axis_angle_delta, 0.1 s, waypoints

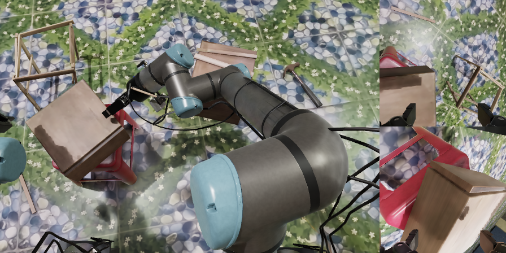R 480 248 369, -26 76 -59, -74 24 63, 88. L 411 493 527, 39 15 -91, 65 65 38, 87. Camera 124 -25 1156, 36 2 -93, 3 -100 -1

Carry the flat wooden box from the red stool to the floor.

right position: 0.0 0.0 0.0; rotation: -0.02 0.78 0.63 0.4
left position: -0.2 0.9 -2.1; rotation: 0.23 0.27 -0.93 5.7
